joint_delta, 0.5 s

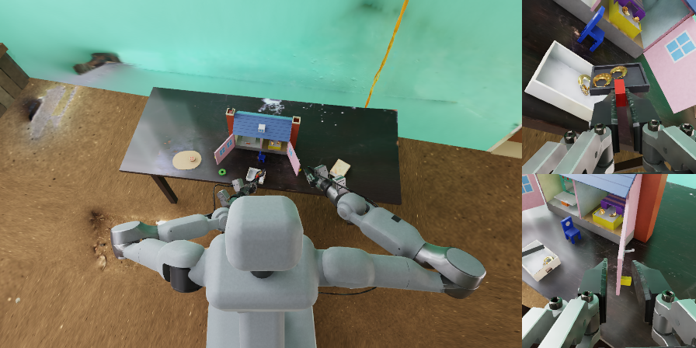R joints 33 -5 -87 135 81 -11 16, 455 -201 191, 78 38 -50, 44 -90 0, 23. L joints 28 -38 50 -122 -95 -26 -34, 465 17 73, 79 -47 -40, -7 -72 69, 8. Camera -142 7 1274, 47 -1 -88, 0 -100 1

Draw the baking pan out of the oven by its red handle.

R500500500500500500500501 L539504431506297467588492
